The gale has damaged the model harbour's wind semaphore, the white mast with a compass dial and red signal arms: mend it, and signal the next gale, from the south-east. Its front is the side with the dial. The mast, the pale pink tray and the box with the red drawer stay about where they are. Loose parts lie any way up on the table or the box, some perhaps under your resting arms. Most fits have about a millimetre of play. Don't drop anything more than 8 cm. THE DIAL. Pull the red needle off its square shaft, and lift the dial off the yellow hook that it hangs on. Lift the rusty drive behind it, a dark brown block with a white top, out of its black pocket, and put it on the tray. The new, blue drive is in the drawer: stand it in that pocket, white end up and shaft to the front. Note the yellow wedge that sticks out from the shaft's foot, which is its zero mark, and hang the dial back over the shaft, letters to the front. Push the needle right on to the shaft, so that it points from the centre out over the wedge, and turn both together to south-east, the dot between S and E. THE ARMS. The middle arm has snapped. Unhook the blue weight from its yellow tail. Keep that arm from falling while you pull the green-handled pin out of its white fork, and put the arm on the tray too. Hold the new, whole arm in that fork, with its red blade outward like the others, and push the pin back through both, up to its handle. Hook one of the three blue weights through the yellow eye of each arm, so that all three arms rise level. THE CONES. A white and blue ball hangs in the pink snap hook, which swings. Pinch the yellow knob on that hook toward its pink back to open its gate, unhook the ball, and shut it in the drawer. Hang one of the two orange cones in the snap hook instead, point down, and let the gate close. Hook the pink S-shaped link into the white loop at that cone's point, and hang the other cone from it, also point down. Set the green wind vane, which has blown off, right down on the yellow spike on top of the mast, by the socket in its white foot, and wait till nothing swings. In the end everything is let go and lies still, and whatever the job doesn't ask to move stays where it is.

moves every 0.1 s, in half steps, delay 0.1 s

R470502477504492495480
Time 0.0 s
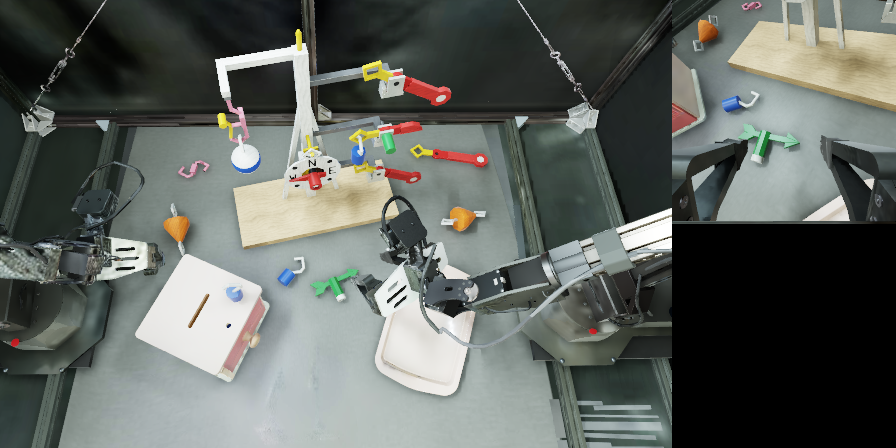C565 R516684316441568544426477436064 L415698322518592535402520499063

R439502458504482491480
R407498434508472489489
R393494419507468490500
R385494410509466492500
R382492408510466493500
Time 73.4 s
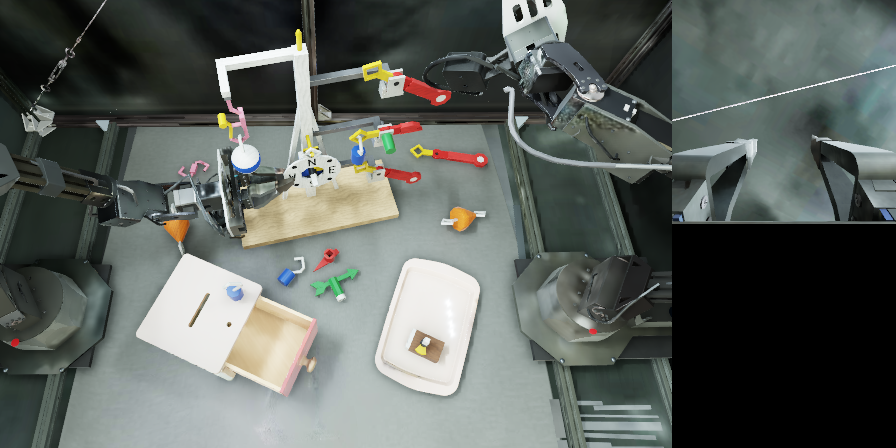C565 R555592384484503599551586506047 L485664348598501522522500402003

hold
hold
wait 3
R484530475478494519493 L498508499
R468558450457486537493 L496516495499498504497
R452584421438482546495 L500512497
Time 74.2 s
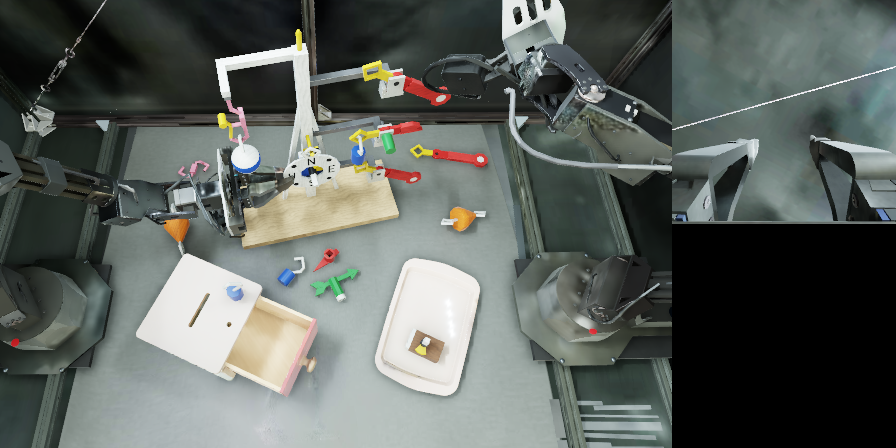C565 R553596381480512597542591497041 L485664349597500522522500403003

R445598408428482545500 L501508498500498503497
R441608400423486535500 L500506500
R439614398423490525500 L498506499
R439614398428492515500 L500506497
R441614400431492508500 L500504497
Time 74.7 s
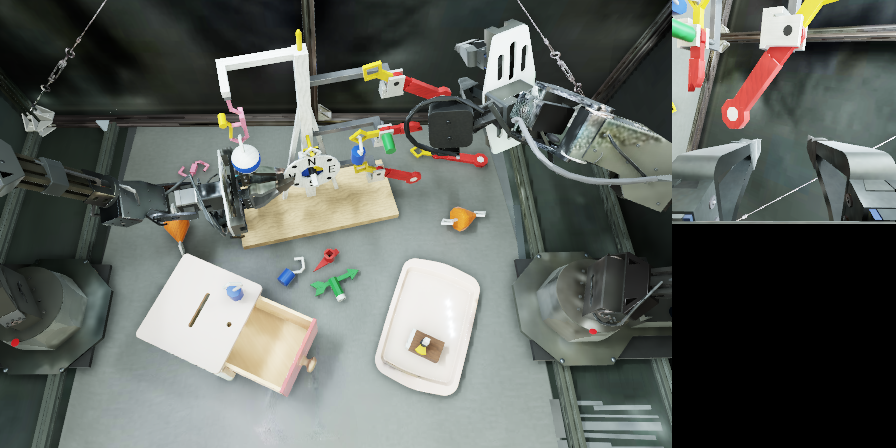C565 R541620360464554576521584450040 L485665349597501523523500403003

R437616404436494502500 L500504497500500500514
R436616409441494498500 L500502497500500500512
R433620416445496493500 L498504496500500500508
R434624422447498490500
R432628434450502492500 L476502489
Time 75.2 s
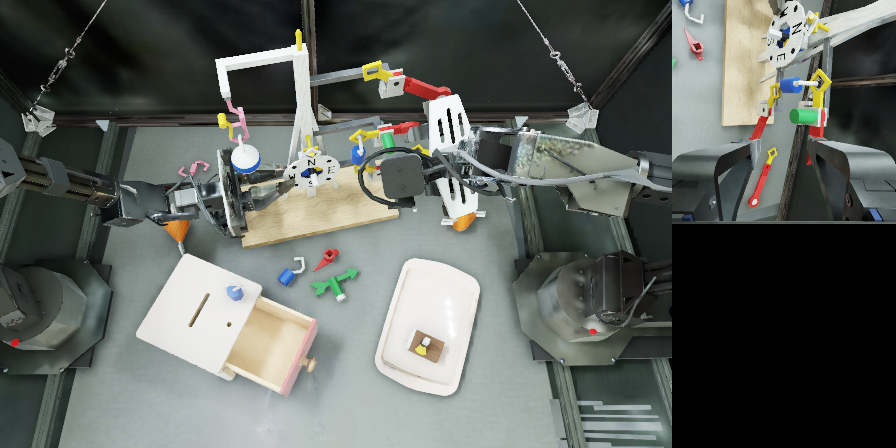C565 R528647341465583544524553419040 L485665349597500523523500403014

R429626441452504494500 L452504484
R428630450452510496500 L447490464508508506500
R427628454453516499500 L452476454516514509500
R429624464455524503500 L457466424526526515500
R432618474455532506500 L457458402537534518500
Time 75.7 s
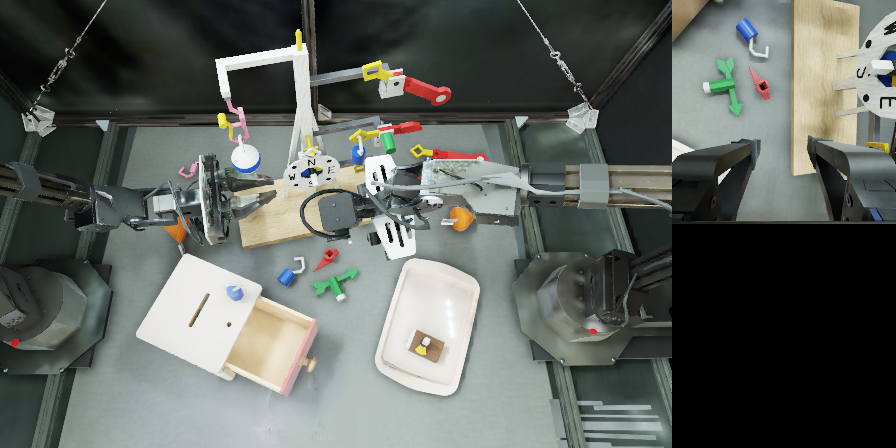C565 R512676330470594515519521404040 L476663340599504515514508401014

R438596483460534510500 L452446385546538515500
R444576488463536512500 L448442377552540514500
R465538496477524510500 L446442373534538508500
R482512501490512507500 L444442369516536505500
R493498502498504503500 L442446368492534501500
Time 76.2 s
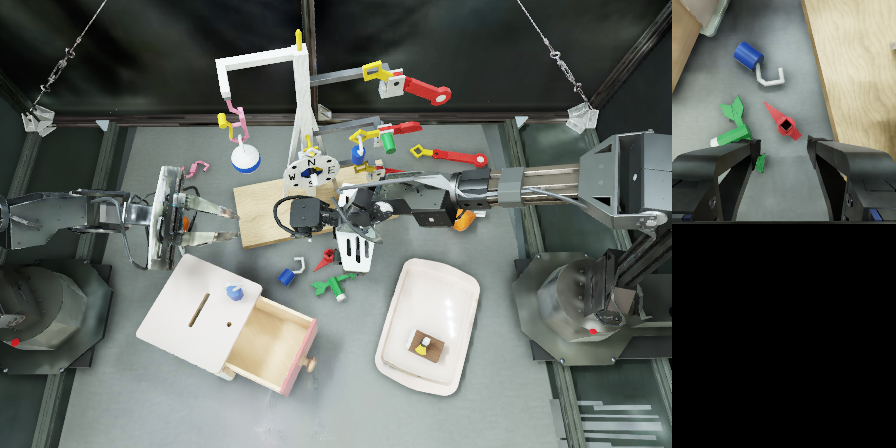C565 R503692326468595500499499400040 L465648314599510488486536408014

R495494504 L440446371476532499500
R498492503 L438452377463532502500
R498492503 L436454383459532504500
R499494502 L441460400461530505500
R498494503 L447468414465528506500
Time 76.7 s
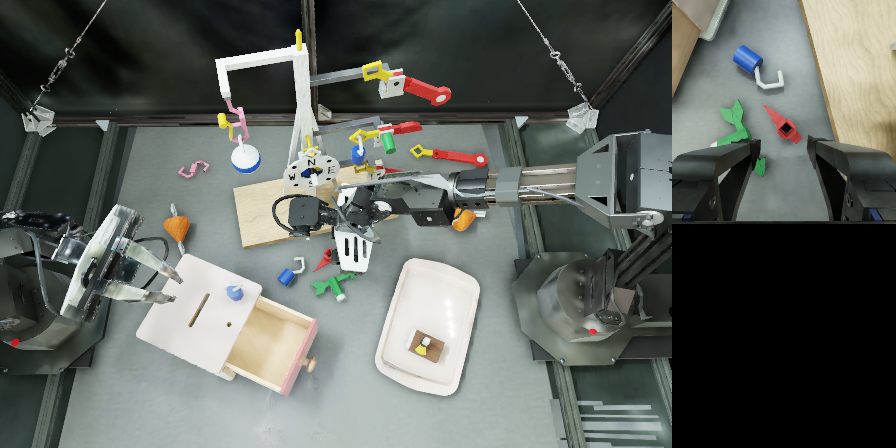C565 R502692326467594499498499400040 L450635286593502463463510408014

R500494503 L469484451481516505500
R499494502 L489498479492508504500
R500496500 L501506498
L505506504
L506508505496498505500
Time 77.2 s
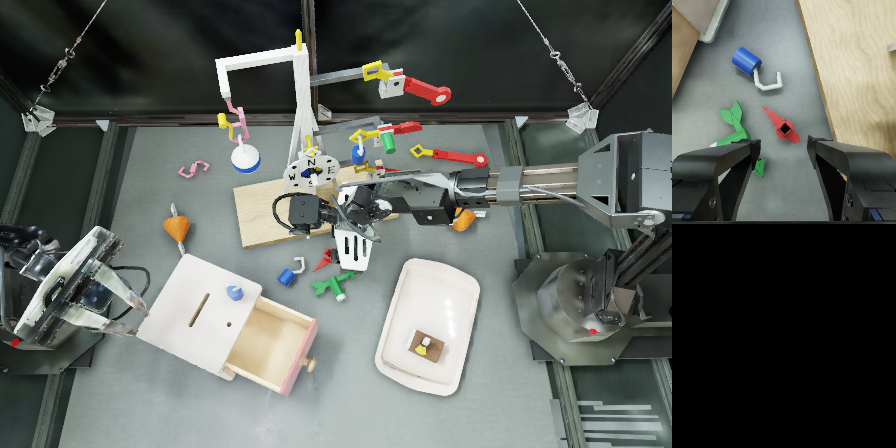C565 R502692327467594500498499400040 L445632279589500455455503411014

L506506505496498505500
L505506504
L505504504
L502504501
hold
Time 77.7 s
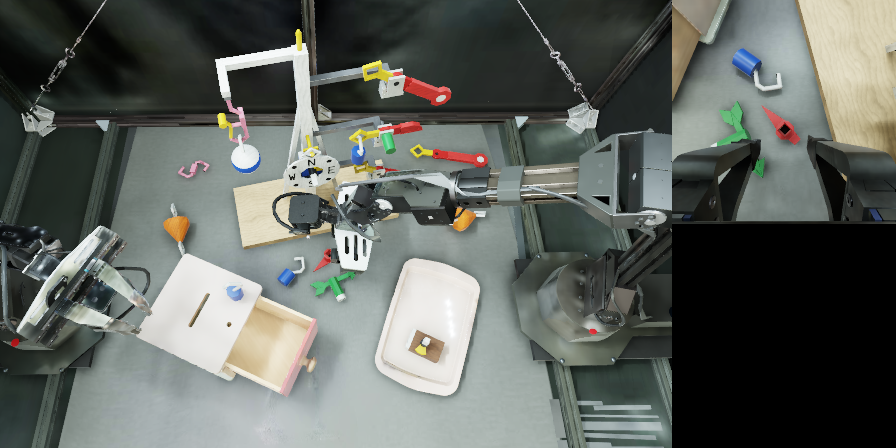C565 R502692327466594500498499400040 L446633280590501456456501410014

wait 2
R501526496
R502550494500498497500
R495558494
R491558496500498497500
R488542499
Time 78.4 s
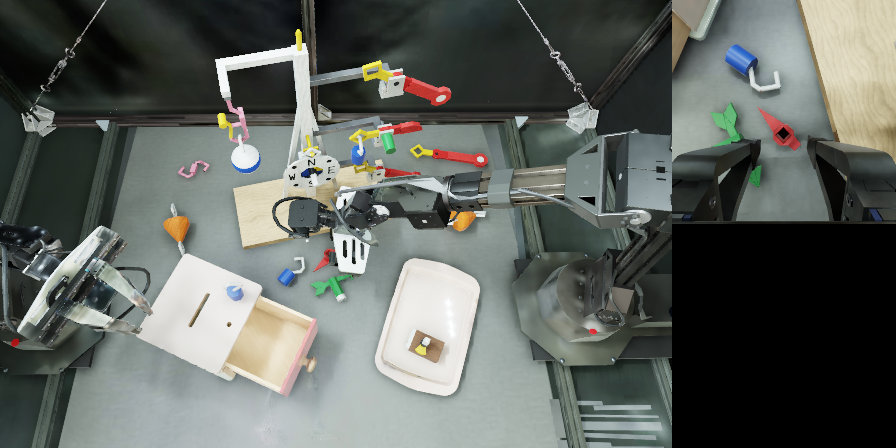C565 R501698327466594500497499400040 L446633280590501456456501410014

R490532497498500499500
R494520495
R495512496
R495506496
R497506498
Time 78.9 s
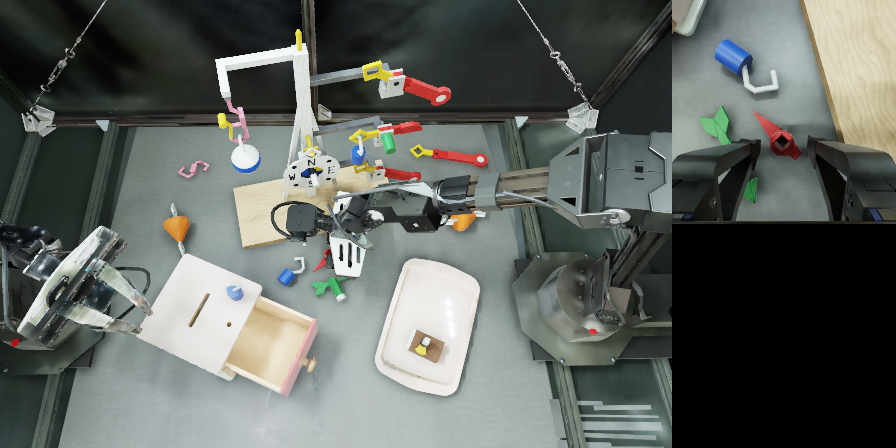C565 R500701327466594500497499400040 L446633280590501456456501410014

R495506496
R497506498
R496504495500498500468
R498504496500498500468
R498502496500498500481
R500502500500500500490
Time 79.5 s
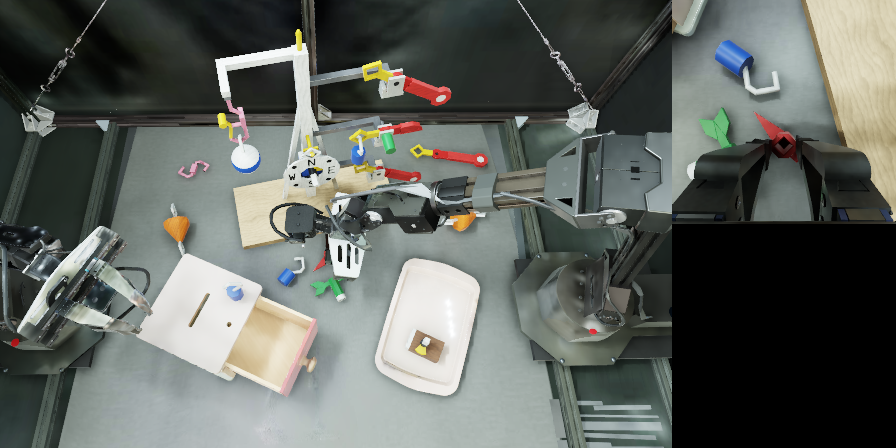C565 R500702327466594500497499400019 L446633280590501456456501410014

R501502498500500500490
R501502498500500500490
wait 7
R498470503
R496442502502500504490
R492426504506494505490
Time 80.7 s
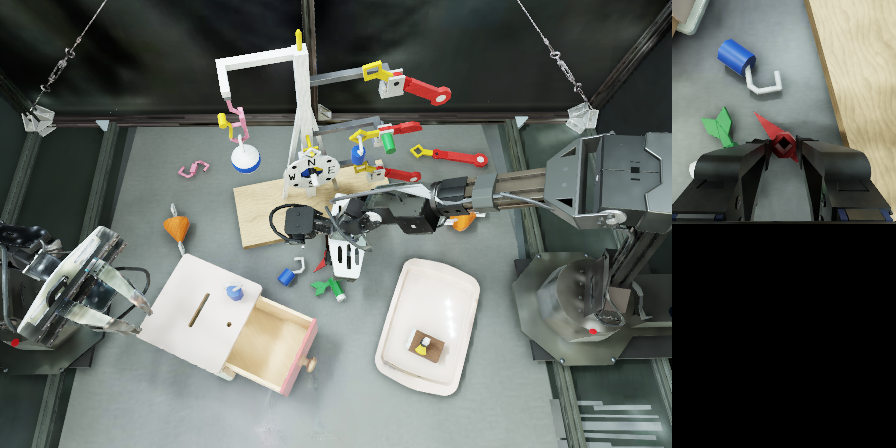C565 R500700327467594499498498400019 L446633280590501456456501410014

R488426506510488503490
R492444504522470497490
R493456502532454494490
R494466505544432486490
R494472508553420477490
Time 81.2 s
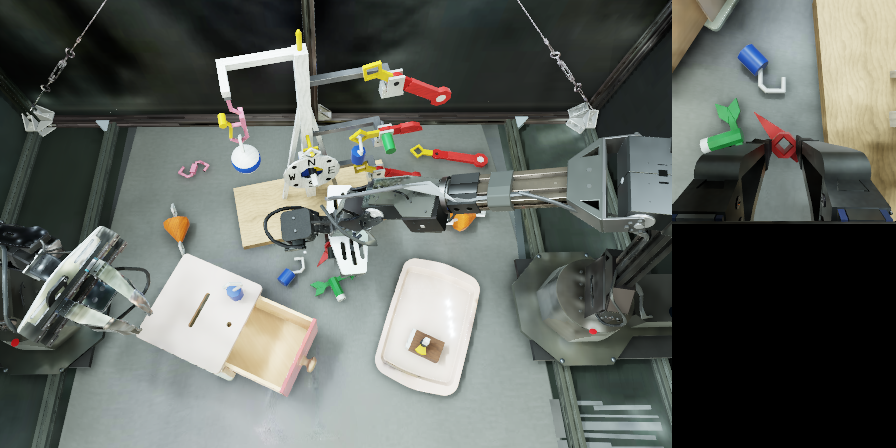C565 R500691327471596507526515405019 L446633280590501456456501410014

R495468514557414471490
R493466515559412465490
R493460520560416460490
R491458521561418456490
R489456524562420452490
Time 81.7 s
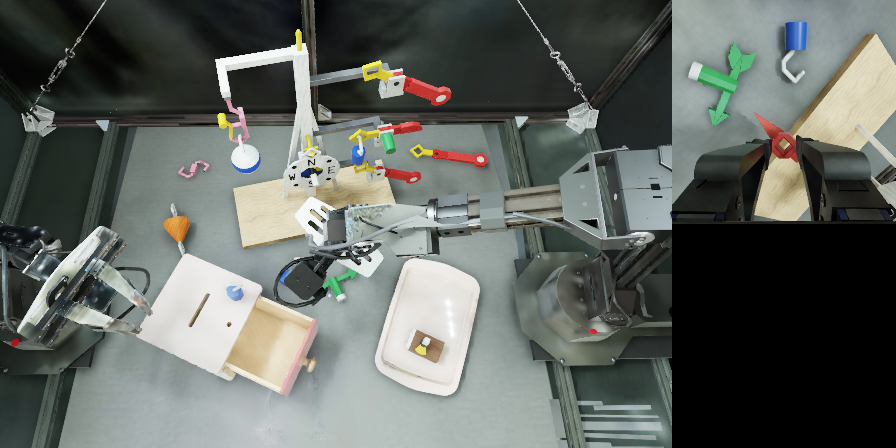C565 R500685330485593534585530456019 L446633280590501456456501410014

R491454526563424447490
R489452527565430441490
R489450527568436436490
R488446526569444432490
R489442527570450428490
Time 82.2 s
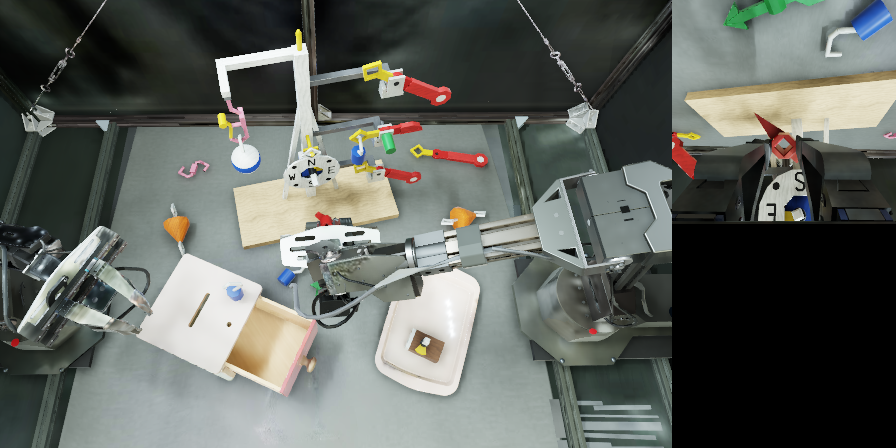C565 R498676335496571570598488517019 L446633280590501456456501410014

R489440527570460428490
R489442527572466429490
R490446523564476436490
R491454518558484444490
R493464512537492468490
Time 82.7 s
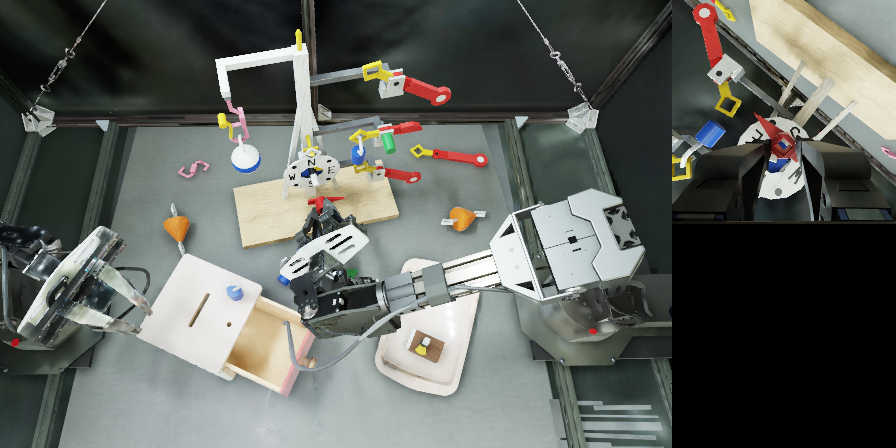C565 R496668339504531595569430520019 L446633280590501456456501410014

R497476508518498486490
R496482502507498498490
R497486500
R498486503
R498486503
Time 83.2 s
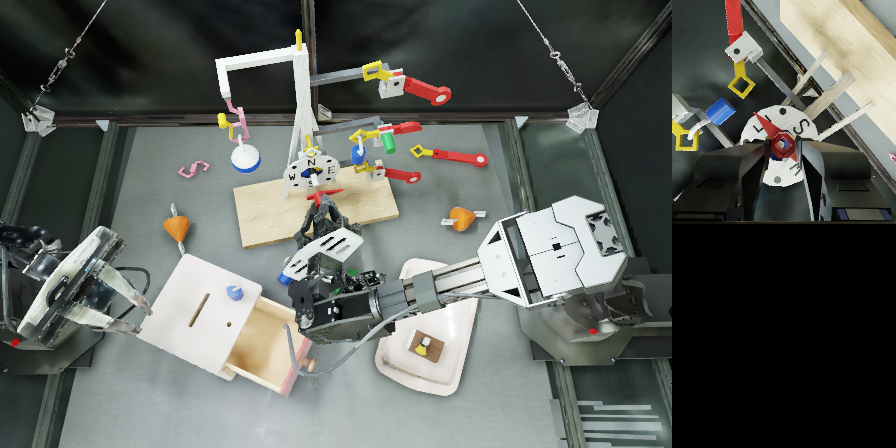C565 R496666340504524597565426516019 L446633280590501456456501410014

R499488502
R500490500
R499492502
R499494502
R500494500
R500496500
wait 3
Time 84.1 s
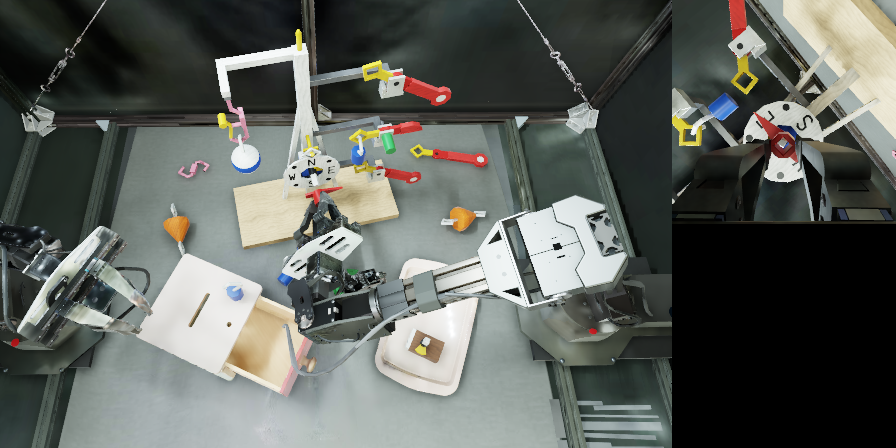C565 R496665340503523597565425516019 L446633280590501456456501410014

R498496506503500500490
R493494515505502496490
R493496512
R497504510
R501510508
R502512507
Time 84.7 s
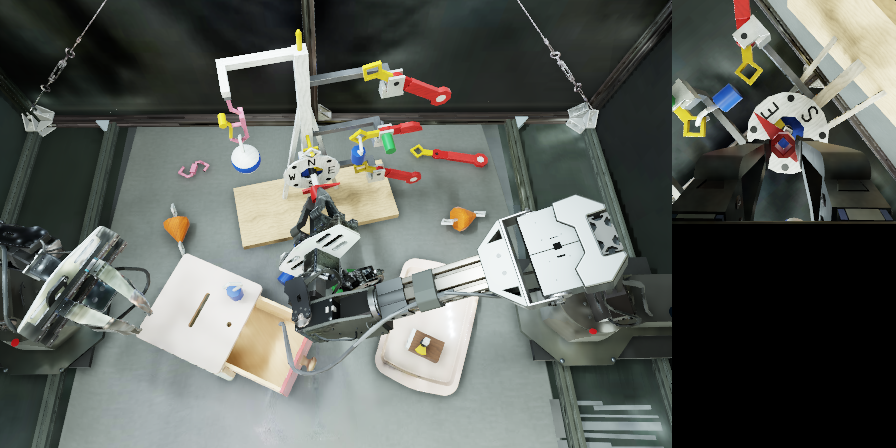C565 R495663340503521598565425514019 L446633280590501456456501410014

R501512506
R502512507
R501510506
R499506504
hold
hold
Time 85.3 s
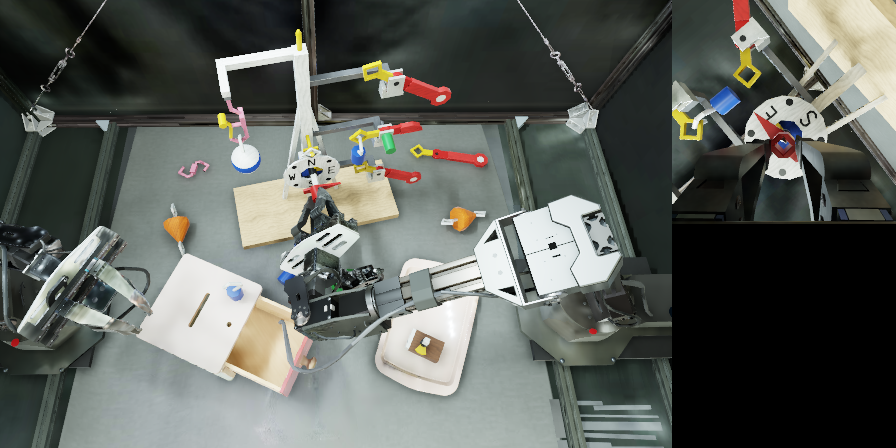C565 R495664341504521598564424514019 L446633280590501456456501410014

R498500503
R498500506
R498500509
R498500509
R498500506
hold
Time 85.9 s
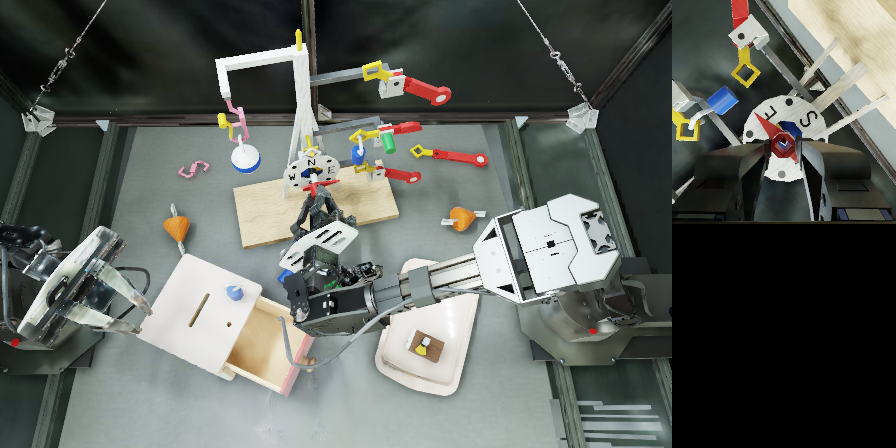C565 R494664343504521598563424514019 L446633280590501456456501410014

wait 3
R502496504
R504494508500498500490
R506490512
R509490512
R505490516
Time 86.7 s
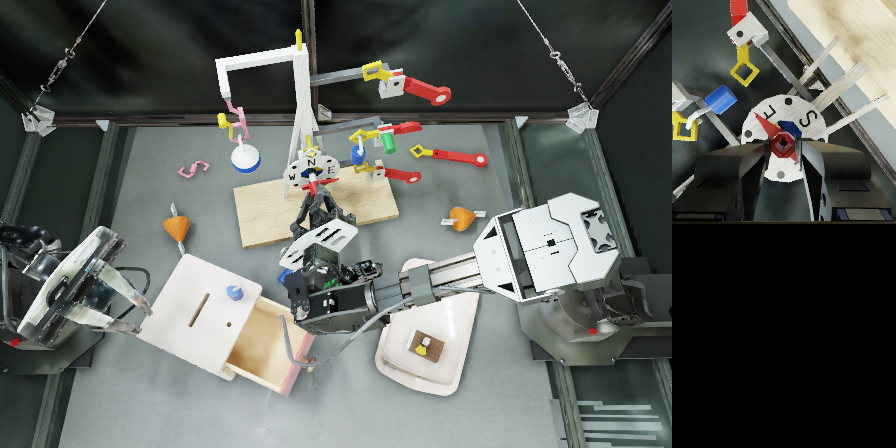C565 R494664343503521598563424514019 L446633280590501456456501410014

R501488521
R502490524499500502490
R499492527
R499496524
R501500516500500500490
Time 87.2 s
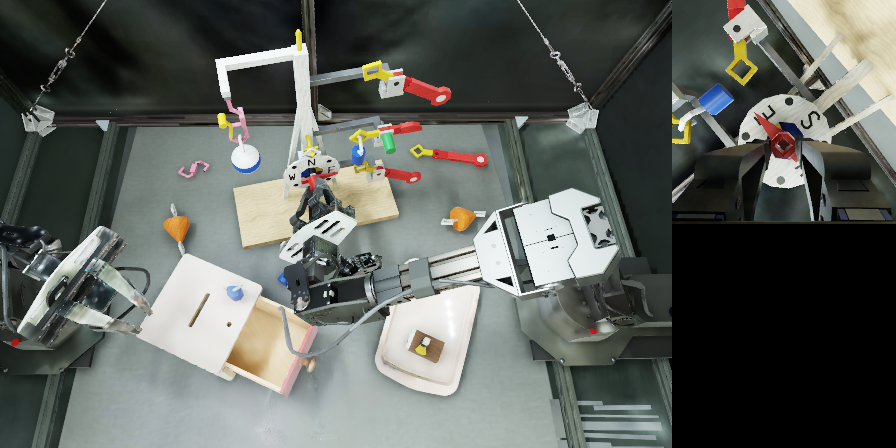C565 R494664347503522598563424515019 L446633280590501456456501410014

R500500507
R499498504
R500500503
hold
hold
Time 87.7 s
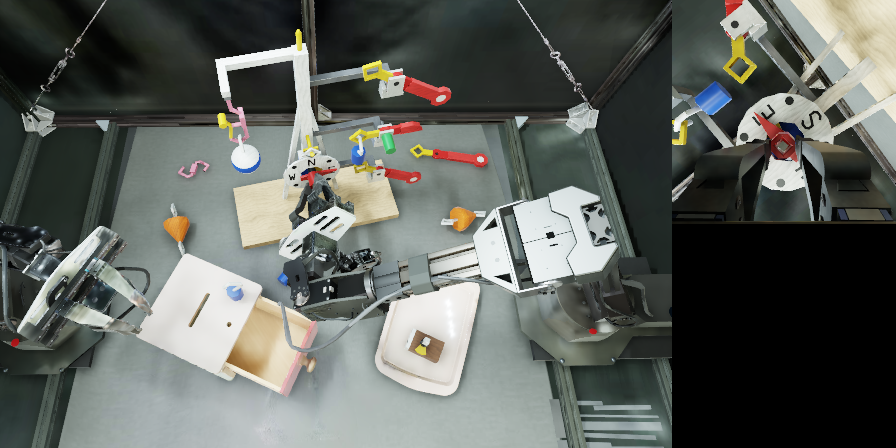C565 R493664348502521598563424515019 L446633280590501456456501410014

R503502500498502513490
R504504501493502525490
R504502501491502538490
R506500502489500544490
R505500504487500550490
R505500504484500553490
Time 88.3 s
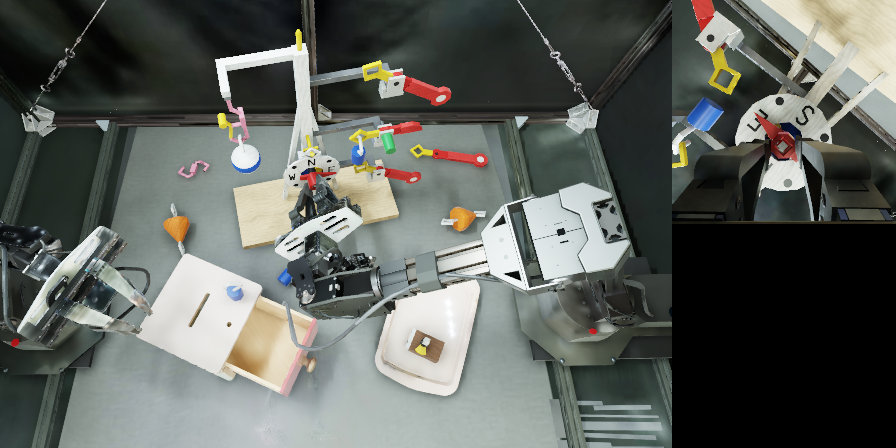C565 R493665347496527596582445519019 L446633280590501456456501410014

R503498502484500558490
R504498501484500558490
R506500502486500552490
R506500505488500549490
R503498502489500544490
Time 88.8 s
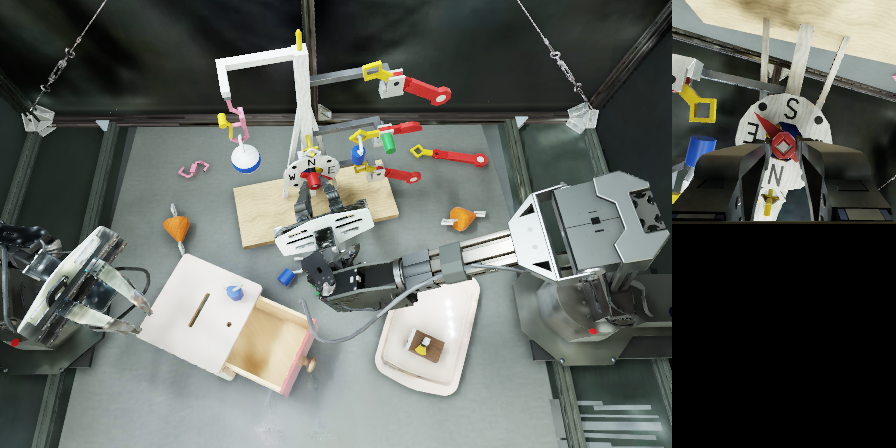C565 R493665347483533593596486523019 L446633280590501456456501410014

R500498503490500540490
R502498504493500525490
R500496503497500510490
R503498502
R503498502
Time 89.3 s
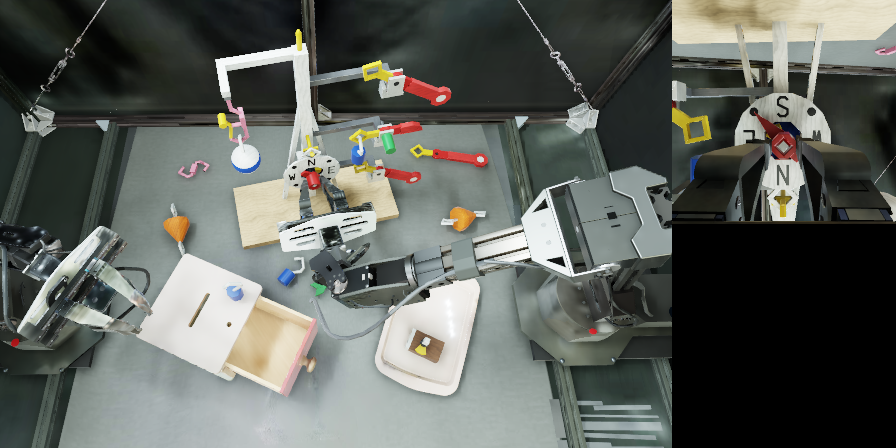C565 R493664347477533592597503523019 L446633280590501456456501410014

R503500502
R503498502
R503498502
R503500502
R503500502
R503500502
hold
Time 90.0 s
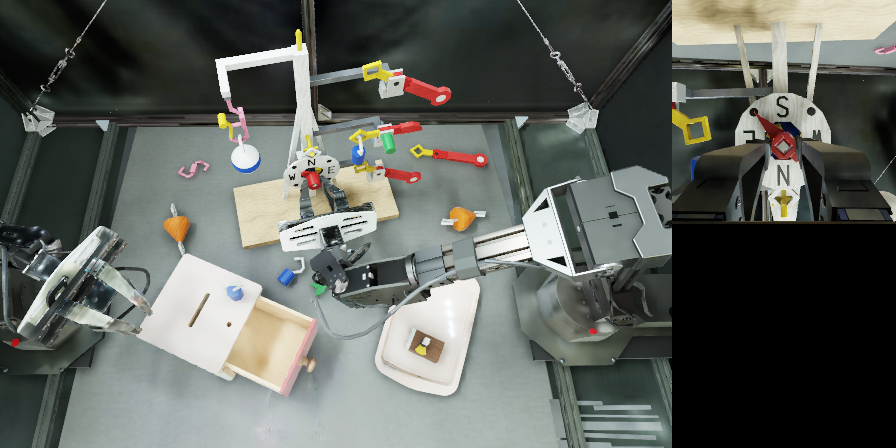C565 R493664347477533591597504523019 L446633280590501456456501410014

hold
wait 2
R500500503500500500514
R502500501500500500512
R502500501500500500508
R498498493
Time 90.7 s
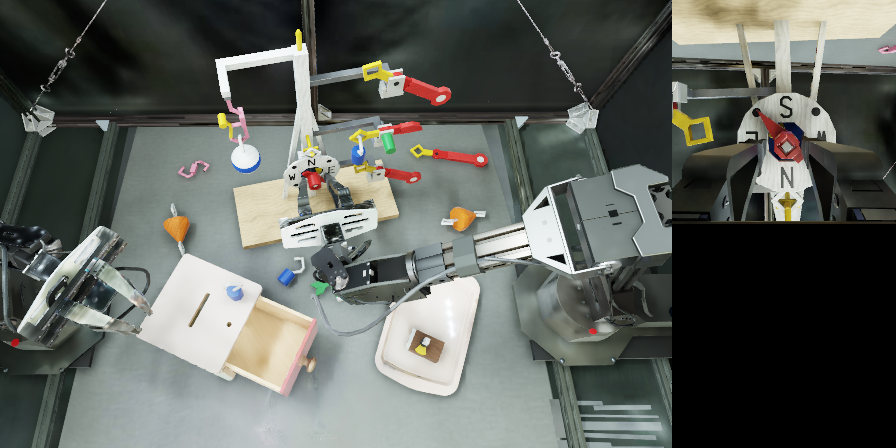C565 R494664349478533592597504522030 L446633280590501456456501410014

R496498489
R496498492
R497500490
R497500490
R503492470
R512482448
R514480448499504512500
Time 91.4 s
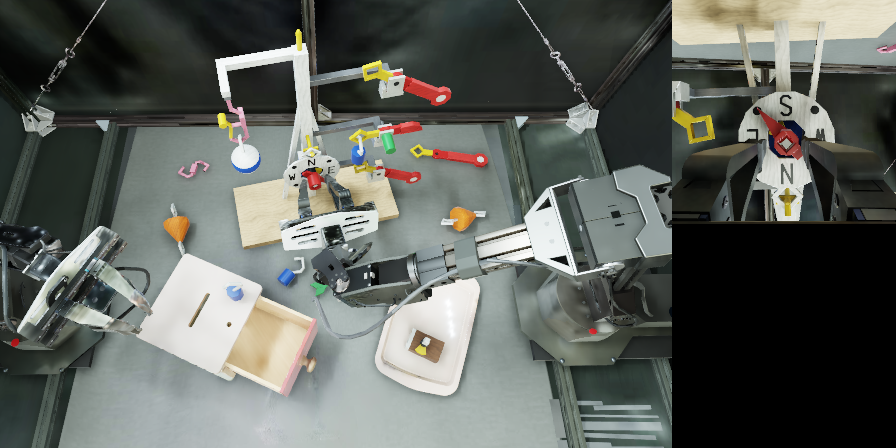C565 R494663345478533592597504522030 L446633280590501456456501410014

R514486458497506523500
R519494482494514544500
R520496497491522561500
R522498504488526579500
R524496505488528592500
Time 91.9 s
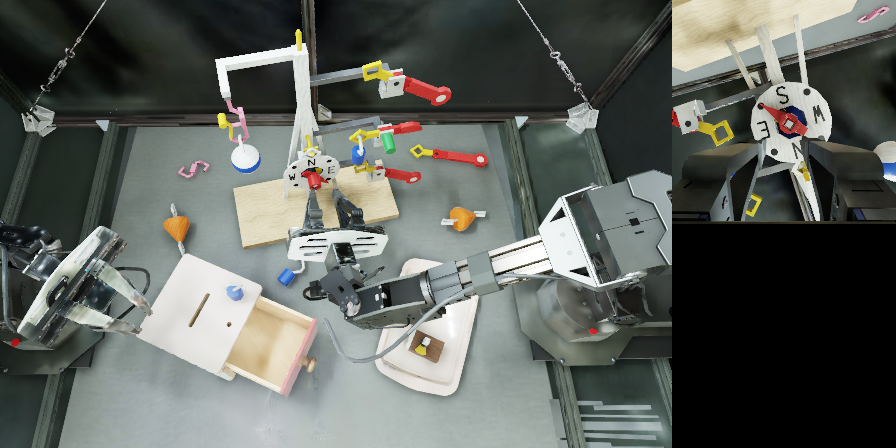C565 R498661341477529593589544508030 L446633280590501456456501410014

R524496508486528600500
R524496508487528603500
R526496509487526606500
R524496511487524606500
R524496511487522606500
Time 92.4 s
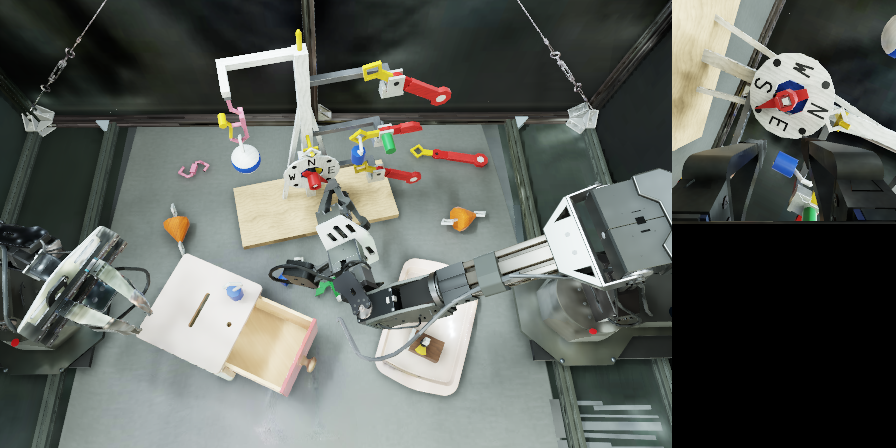C565 R504660343476520595525596486030 L446633280590501456456501410014

R525496514488520609500
R524496511488518609500
R524498511488516609500
R525496514488514609500
R525498517486512608500
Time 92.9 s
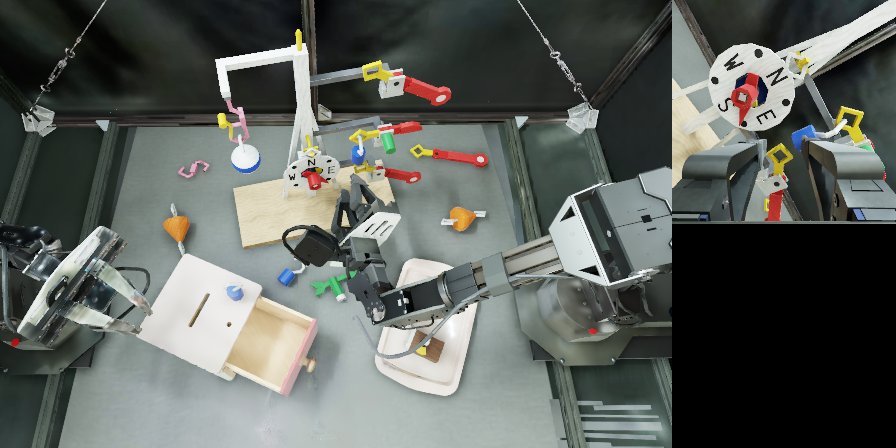C565 R509660344476510596439576477030 L446633280590501456456501410014

R524498518487510603500
R524498518489508600500
R521498519489506590500
R519500517491504578500
R512500511493504545500
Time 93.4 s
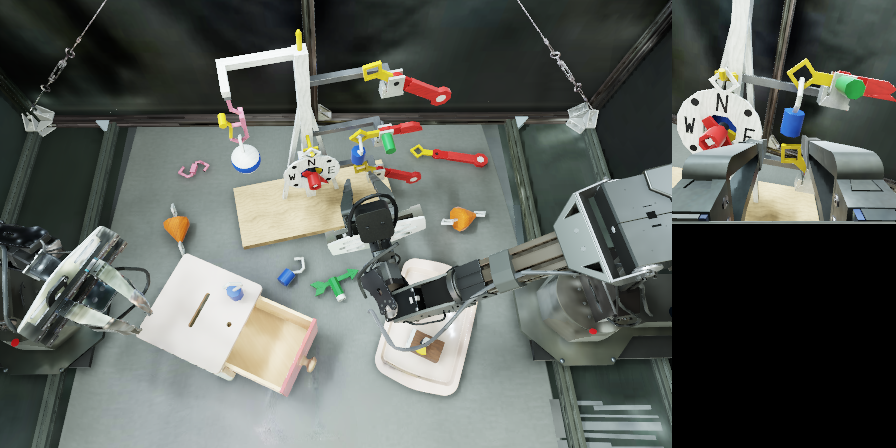C565 R513659347475502597403506475030 L446633280590501456456501410014

R507502508498502516500
R504504505
R504504505
R504504505
R504504505
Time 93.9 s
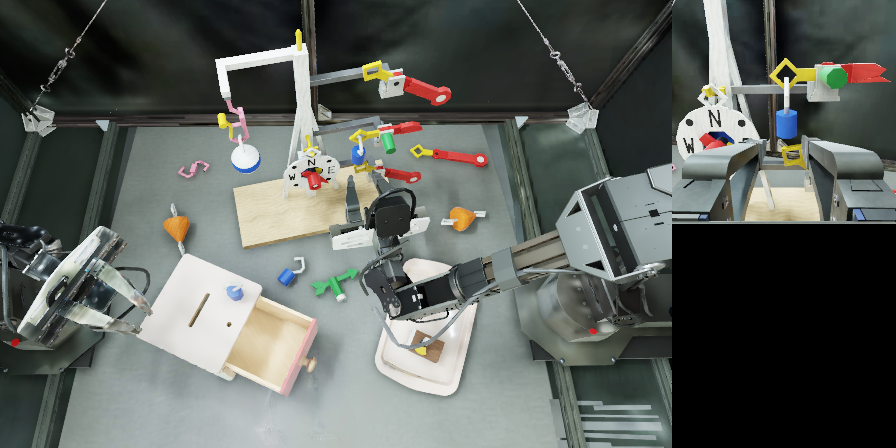C565 R513659347476501597403498476030 L446633280590501456456501410014

R502504504
R503504502
R502504501
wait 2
R492508524
R482512547
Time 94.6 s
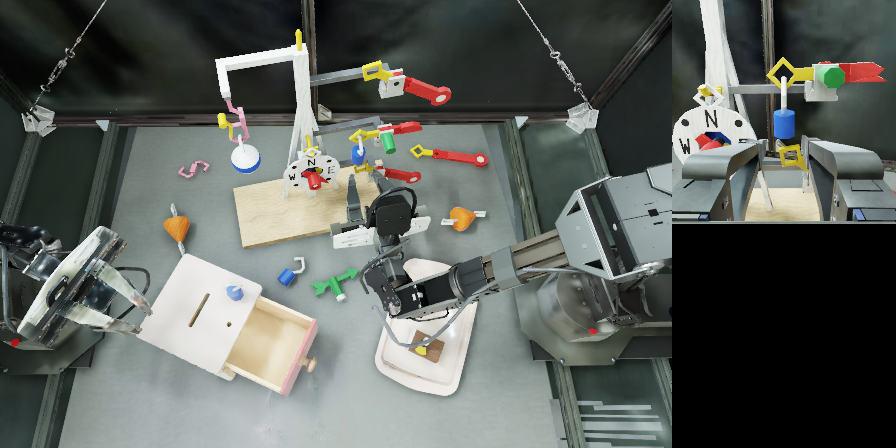C565 R513660349476501597403499476030 L446633280590501456456501410014

R487504550
R491492541
R493490520
R491490506
R493490500
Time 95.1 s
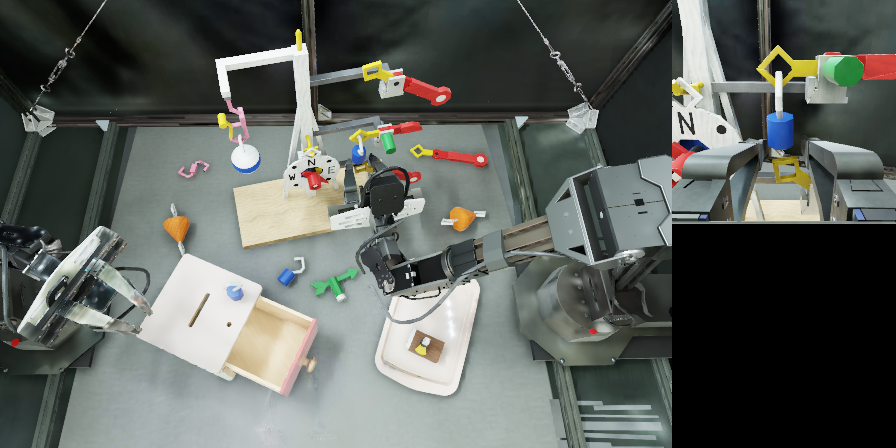C565 R513661357477501597403500477030 L446633280590501456456501410014

R493490500
R493490500
R493490500
R496490499
R498494499
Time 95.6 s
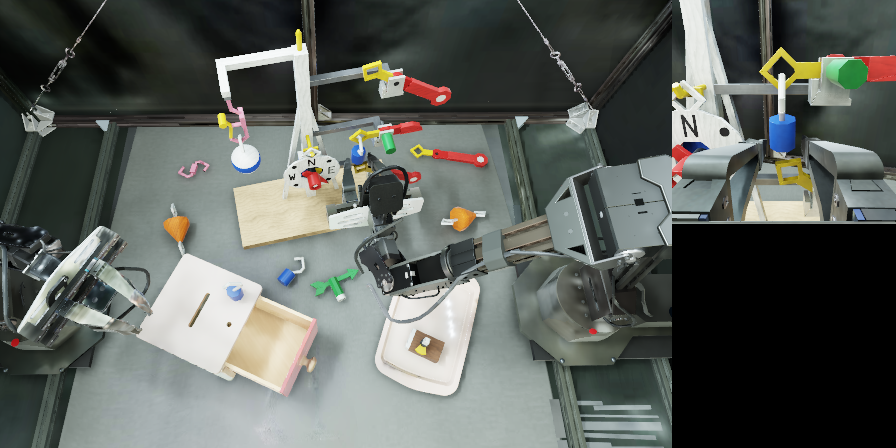C565 R512660357477501597403499477030 L446633280590501456456501410014

R498496499502500501479
R500496500500502500479
R500498500500500500488
R500500500501500498488
R500500500501500498488
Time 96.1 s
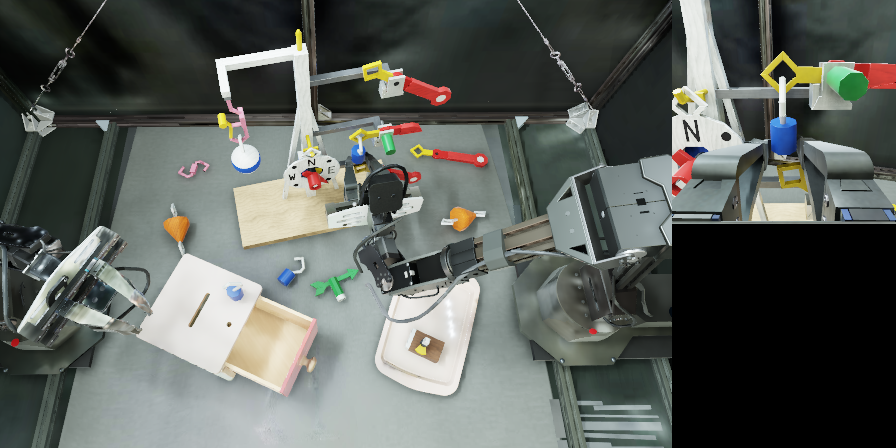C565 R512660357477501597403499477022 L446633280590501456456501410014

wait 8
R498486499498500513490
R496468499495500524490
R494462498493500530490
R493464500493500530490
R496470499492500527490
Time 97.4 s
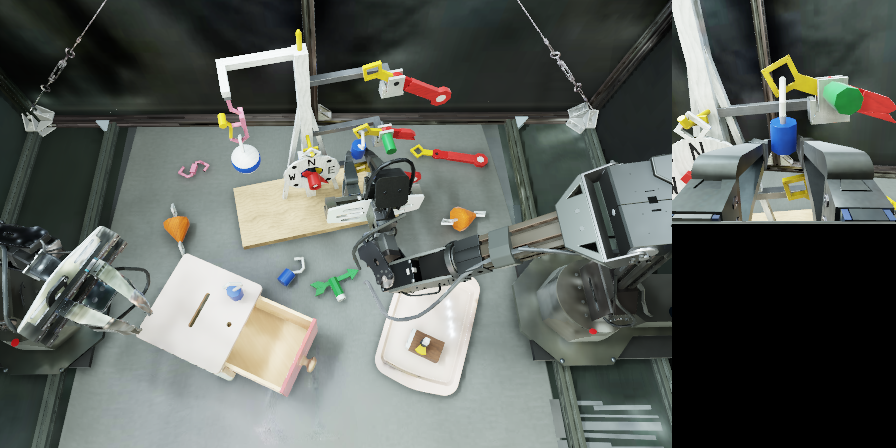C565 R511655357477500597404486477022 L446633280590501456456501410014

R496472499493500525490
R500484497496500515490
R502496497498500506490
R504496495
R506494495
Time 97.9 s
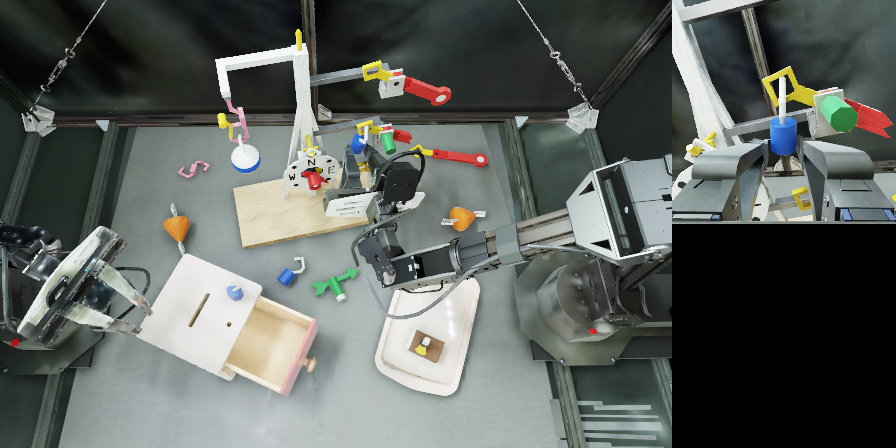C565 R511652356477500597405478478022 L446633280590501456456501410014

R504492491
R506492489
R506492489
R507492488
R507492485
